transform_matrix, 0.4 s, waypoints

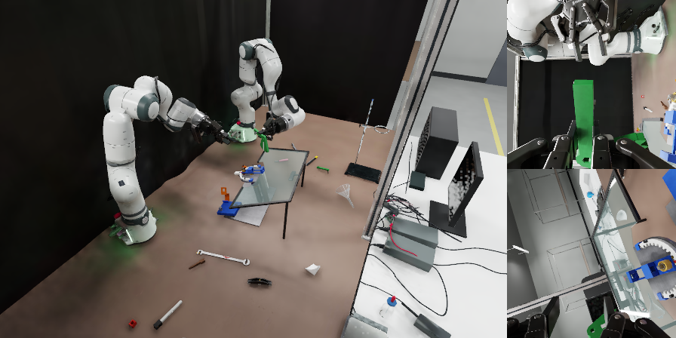R 217 -53 369, 97 -20 -17, -10 33 -94, 52. L 348 73 369, -26 -97 2, 1 -3 -100, 18. Camera 954 -1103 1122, -39 70 -60, 88 48 0
right matrix: -0.242 -0.097 0.966 0.217 -0.923 0.330 -0.198 -0.053 -0.299 -0.939 -0.169 0.369; gripper: 0.052
left matrix: -0.966 0.014 -0.256 0.348 0.256 -0.029 -0.966 0.073 -0.021 -0.999 0.025 0.369; gripper: 0.018

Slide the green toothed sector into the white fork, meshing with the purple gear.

right matrix: 0.204 -0.008 0.979 0.220 -0.979 0.007 0.204 0.050 -0.008 -1.000 -0.006 0.370
left matrix: -0.967 0.015 -0.256 0.348 0.255 -0.028 -0.966 0.073 -0.022 -0.999 0.023 0.369; gripper: 0.000
